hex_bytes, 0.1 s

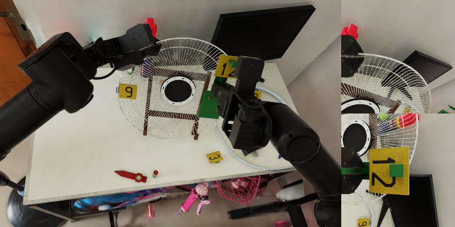R 231 555 398, 4 62 78, 100 -1 -4, 10. L 31 530 512, 53 47 70, 43 56 -71, 3. Camera 893, 13 87 47, 99 -14 0

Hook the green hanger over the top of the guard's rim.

83073E82380C7C87ECFFF800800800800800800FFF
